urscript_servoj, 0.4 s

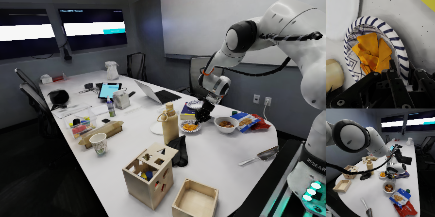R joints -25 58 -6 -89 55 125 130, 605 -206 29, 21 57 -80, -28 -75 -60, 20. Camera 19 524 594, 72 -55 -42, -64 -76 -10
servoj([-0.4383, 1.0120, -0.0985, -1.5477, 0.9581, 2.1845, 2.2670])
rq_move(198)

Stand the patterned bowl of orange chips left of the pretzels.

servoj([-0.4392, 0.9590, -0.1029, -1.6145, 0.9573, 2.1852, 2.2455])
rq_move(255)
